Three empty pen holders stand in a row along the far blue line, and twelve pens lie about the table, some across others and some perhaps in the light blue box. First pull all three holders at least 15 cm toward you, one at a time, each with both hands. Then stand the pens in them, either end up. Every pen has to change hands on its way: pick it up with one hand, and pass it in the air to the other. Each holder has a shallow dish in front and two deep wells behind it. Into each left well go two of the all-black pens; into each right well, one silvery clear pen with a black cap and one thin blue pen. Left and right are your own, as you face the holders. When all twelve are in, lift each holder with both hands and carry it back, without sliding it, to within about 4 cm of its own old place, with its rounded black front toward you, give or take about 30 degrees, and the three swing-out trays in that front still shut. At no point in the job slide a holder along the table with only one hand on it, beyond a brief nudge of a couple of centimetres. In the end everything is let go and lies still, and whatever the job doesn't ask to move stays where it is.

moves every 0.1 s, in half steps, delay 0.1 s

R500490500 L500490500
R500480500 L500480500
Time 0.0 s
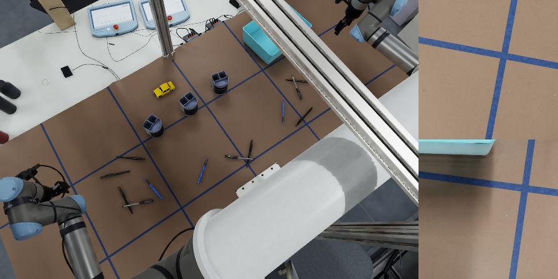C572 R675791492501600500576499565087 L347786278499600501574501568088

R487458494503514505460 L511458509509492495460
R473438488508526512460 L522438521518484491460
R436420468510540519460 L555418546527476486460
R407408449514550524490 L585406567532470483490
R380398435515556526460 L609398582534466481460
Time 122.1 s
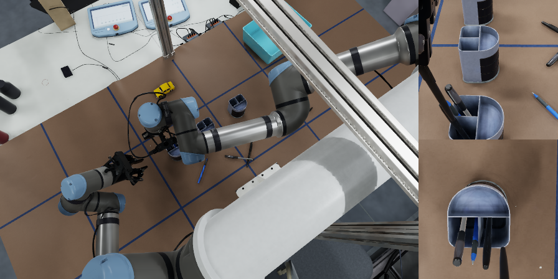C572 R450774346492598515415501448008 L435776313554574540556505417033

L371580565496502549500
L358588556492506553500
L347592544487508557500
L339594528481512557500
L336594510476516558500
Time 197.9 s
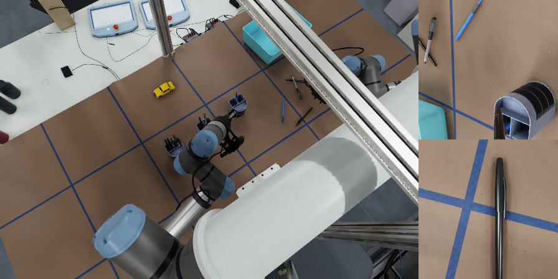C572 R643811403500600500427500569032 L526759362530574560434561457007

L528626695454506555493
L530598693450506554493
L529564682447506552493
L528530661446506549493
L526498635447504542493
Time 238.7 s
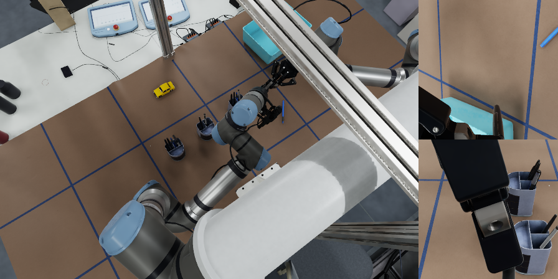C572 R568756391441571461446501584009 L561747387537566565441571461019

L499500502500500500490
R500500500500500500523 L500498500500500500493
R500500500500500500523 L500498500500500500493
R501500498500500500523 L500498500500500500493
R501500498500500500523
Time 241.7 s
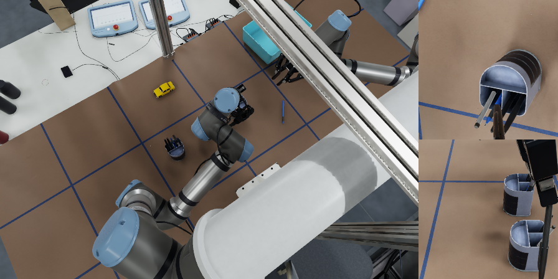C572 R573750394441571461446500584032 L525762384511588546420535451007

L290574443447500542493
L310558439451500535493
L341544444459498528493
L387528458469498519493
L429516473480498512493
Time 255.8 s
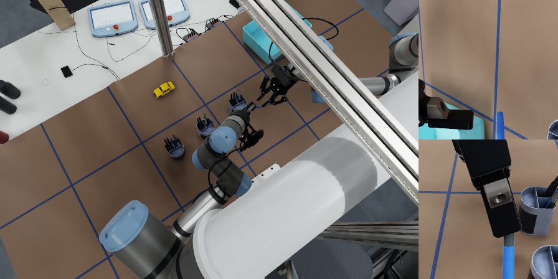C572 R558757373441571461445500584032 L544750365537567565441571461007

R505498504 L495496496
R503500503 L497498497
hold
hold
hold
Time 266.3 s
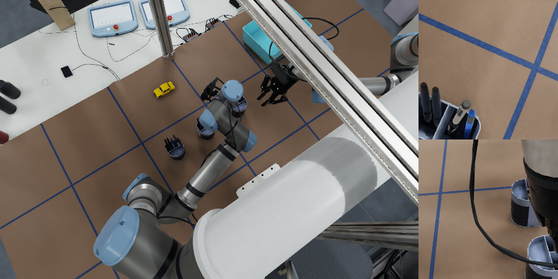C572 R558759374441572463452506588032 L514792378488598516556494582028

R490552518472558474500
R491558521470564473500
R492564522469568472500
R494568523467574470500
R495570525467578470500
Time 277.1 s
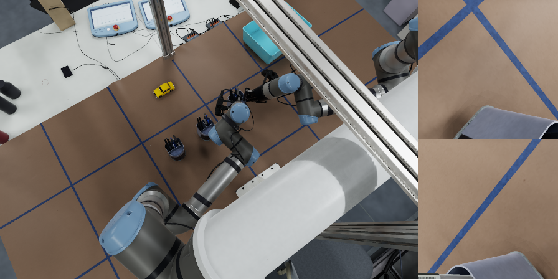C572 R549808403453587518585550480014 L537809394505587550519450585011

R479498535 L476496535
R478500536 L478498536
R477500538 L477498538
R477500538 L477498538
R477500538 L477498538
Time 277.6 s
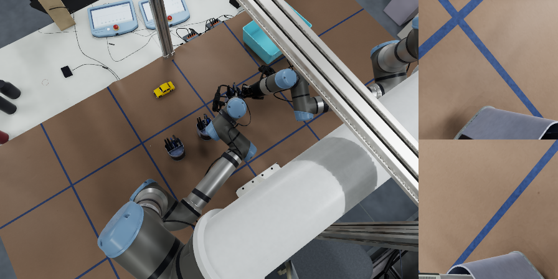C572 R546808408453587518585550480014 L534809399505587550519450585011

R477500538 L477498538
R475500539500498500490 L477498538502498501490
R475500539 L477498538
R475500539 L475498539
R477500541 L477498538
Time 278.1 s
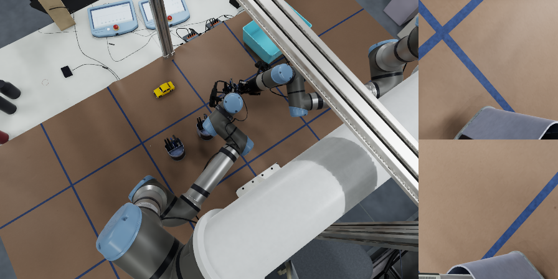C572 R542808414453587518585550481014 L530809405504587550519450585011

R478500539 L477498538
R478500539 L477498538
R478500539 L477498538
R477500541 L475498539
R475500539 L475498539
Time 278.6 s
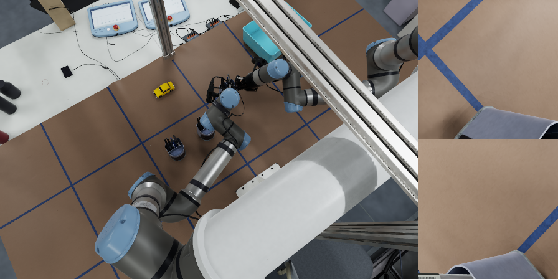C572 R539808419453587518585550481013 L526809410504586550519450585011

R475500539 L474498538
R475500539500498500490 L475498536
R475500539 L475498536
R477500541 L477498538500498500490
R477500541 L477498538
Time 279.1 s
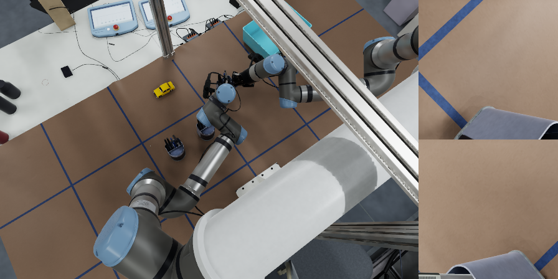C572 R535808425453587517585550482013 L523809416504586550519450585011

R477500541 L477498538
R477500541 L477498538
R477500541 L477500538
R478504539 L477504538
R478508539 L478508536
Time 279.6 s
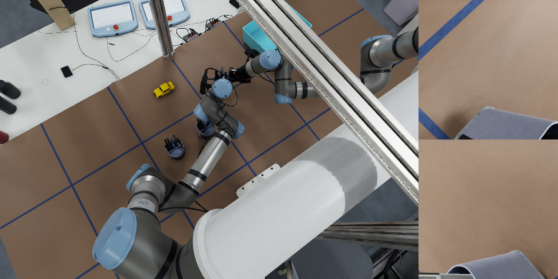C572 R531808430453587517585550482013 L519809421503587550518450585011

R482518534 L480516530
R484524528 L484524526
R489532520 L488530518
R494536513 L493536512
R498536509 L496534507
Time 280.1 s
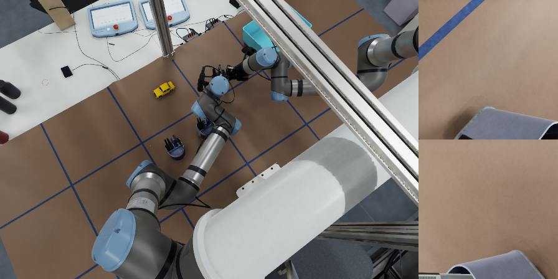C572 R529810434453587517585550482013 L516811425503586550518450585011

R501534506 L497534503
R500528503 L500526500
R502520501 L501520498
R502514501500500500514 L501512498500500500515
R503508503500500500513 L501506498500500500515
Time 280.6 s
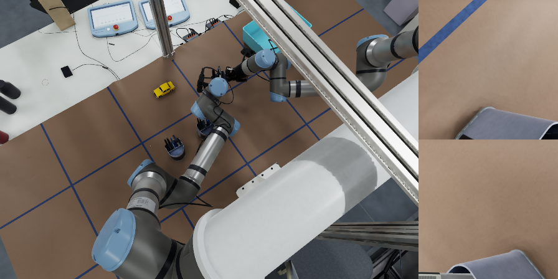C572 R528815435453586517585550482013 L516816426503586550518450585011

R503506503500500500513 L501504498500500500515
R503504503500500500513 L503502500500500500515
R508492499500500500512 L504492493500500500514
R514482496 L503480487
R524460494 L502460476
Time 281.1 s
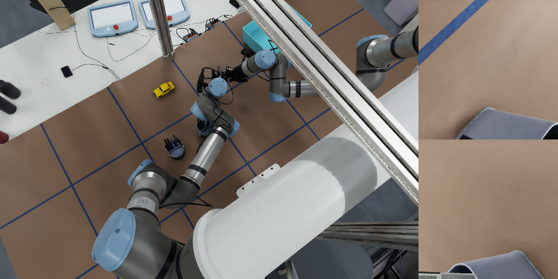C572 R528815435453586517585550482026 L515816426503586550518450585026

R530442489 L501444467
R522424458 L494426438
R510410428 L488412415
R497402394 L481402385
R489398366 L476396363
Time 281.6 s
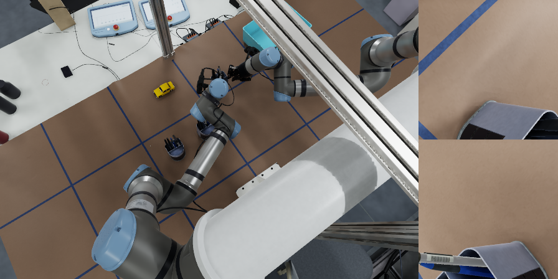C572 R531808433452586517585550482026 L516809421503586550518450585026

R484396349 L473394348
R487420380 L481420378
R484416375 L482420374
R484428391 L485430389
R484432396 L484434396500498500500
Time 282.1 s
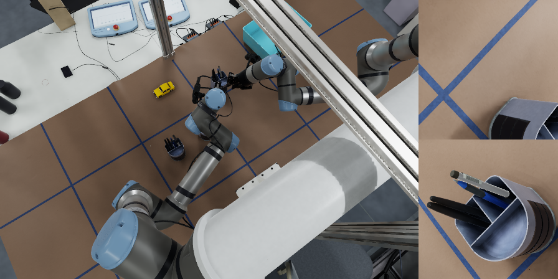C572 R529793412453586517585550482026 L512793401503586550518450585026

R488450423 L488452423
R494466448 L494468448
R496480471 L499482470
R497488485 L500492484
R499492492 L502496491
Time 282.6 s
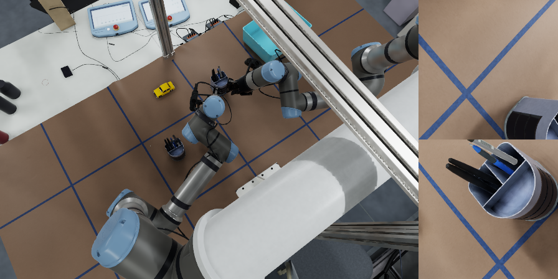C572 R528786402453586517585550482026 L510786390503586550517450585026

R499496494 L502500494
R498496496 L503500497
hold
hold
hold
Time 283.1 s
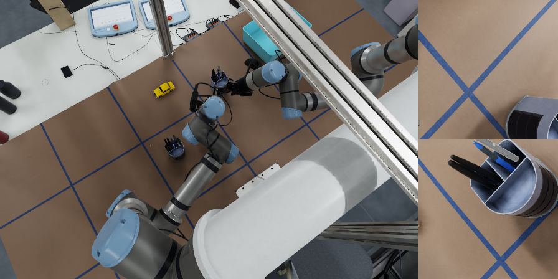C572 R527786401453586517585550482026 L510786389503586550517450585026

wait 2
L497514482
L491544433
L479576366
L468596300
L460598257
L467572301
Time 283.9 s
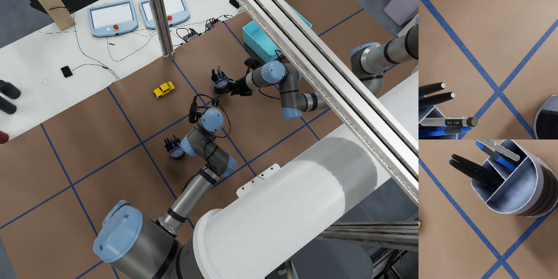C572 R527785401452586517585550482026 L508794376503586550517450585026

L467552311
L472532352
L480518395
L487508434
L492502465
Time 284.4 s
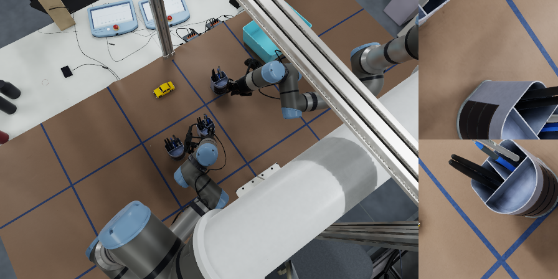C572 R527786401452586517585550482026 L503803349503586550517450585026

L497500485
L498498493
L500498497
hold
hold
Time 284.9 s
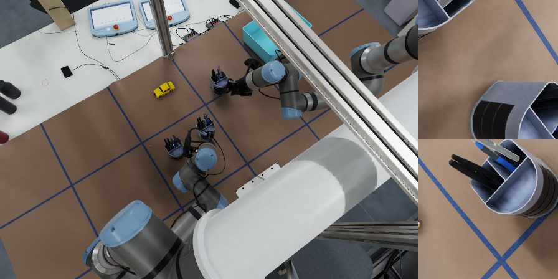C572 R527786401452586517585550482026 L503803346503586550517450585026

R495514478
R481544419
R468578341
R459604267
R466586296
R474584281
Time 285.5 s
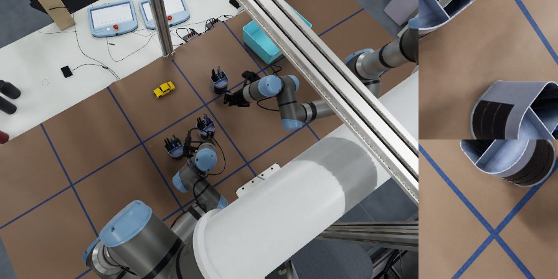C572 R525792390453586517585550482026 L503803346503586550517450585026

R484564315
R491544363
R494528410
R498514449
R498506475
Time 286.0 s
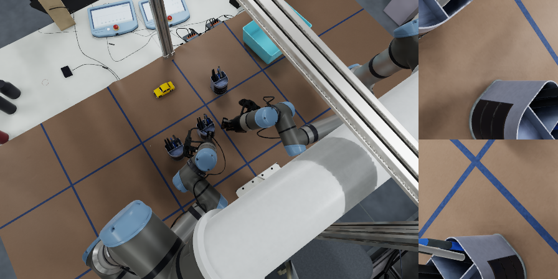C572 R522803362453586517585550482026 L503803346503586550517450585026

R499502486
R498500493
R498500496
hold
hold
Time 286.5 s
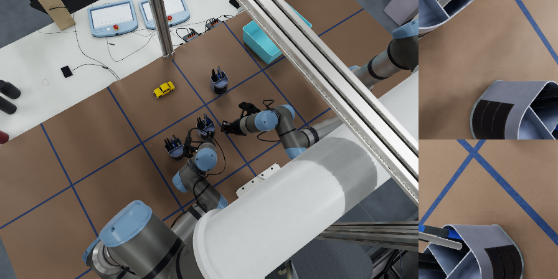C572 R522803359453586517585550482026 L503803346503586550517450585026

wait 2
R494506508 L496506507
R489510514 L491512514
R482516519 L488518521
R478518523 L486520527
R476522526 L486522530
R476522526 L484522531
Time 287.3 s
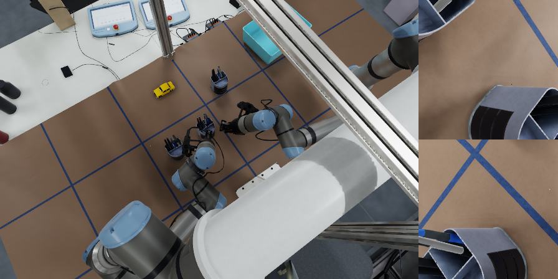C572 R520805361453586517585550482026 L501805348503586550517450585026

R474522525 L484522531
R474522525 L484522531
R479518519 L488516524
R482518519 L489516522
R483516517 L491516521
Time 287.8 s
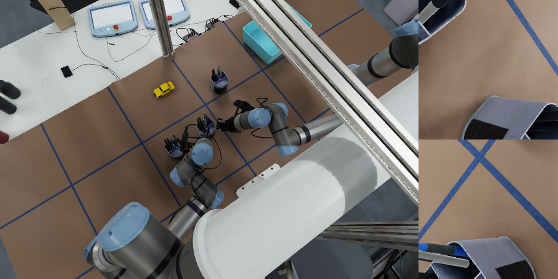C572 R516808364453586517585550482026 L499808353503586550517450585026

R484516516 L493516521
R483516514 L495516519
R484516513 L496516517
R485516511 L497516516
R487514510 L499514514
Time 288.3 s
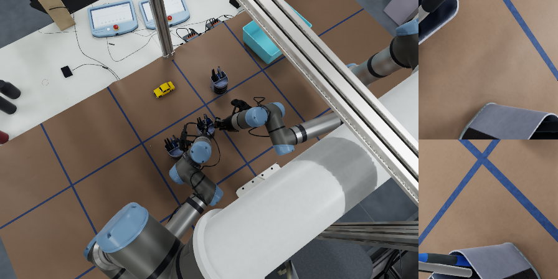C572 R514811366453586517585550482026 L497810355503586550517450585026

R491510508 L498512512
R492510506 L500510510
R493510505 L501510508
R493510505 L501510508
R493510505 L501510508
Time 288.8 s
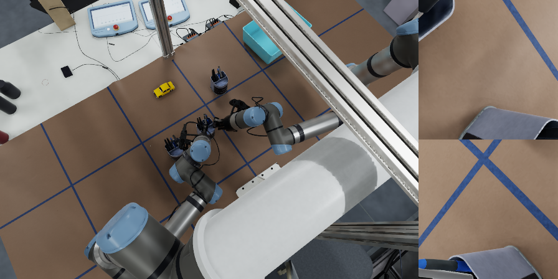C572 R512813367453586517585550482026 L497813357503586550517450585026

R493510505 L502508507
R495508503 L502508507
R495508503 L502506507
R495506503 L502506507
R495506503 L502506507
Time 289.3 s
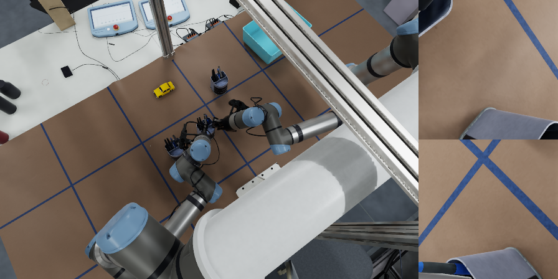C572 R512814368453586517585550482026 L497814358503586550517450585026

R496506502 L502506504
R496506502 L502506504
R496506502 L502506504
R496506502 L503506505
R495506503 L503506505
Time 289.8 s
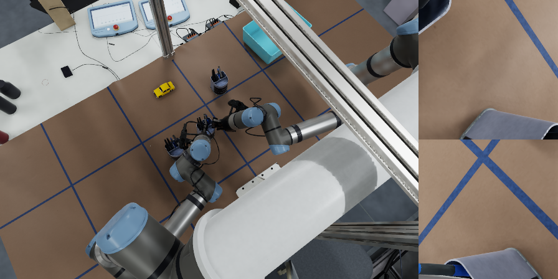C572 R511815368453586517585550482026 L497815358503586550517450585026

R495506503 L503506505
R495506503 L503506505
R496504502500498500474 L502504504500502500474
R496502502500498500474 L502502504500502500474
R499500502500500500474 L500500503500502500474
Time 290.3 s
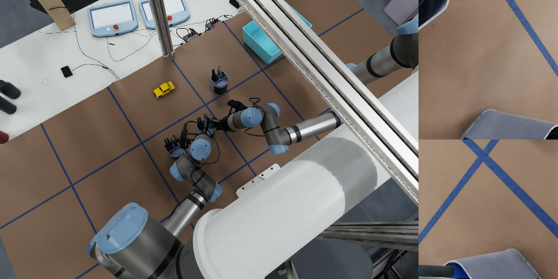C572 R510816368453586517585550482026 L497816359503586550517450585026

L502500501
R500500503500500500482 L502500501500500500483
R502502504501500498487 L498504499500500500489
R502502504501500498487 L498504499500498500489
R502502504501500498487 L498504499500498500489
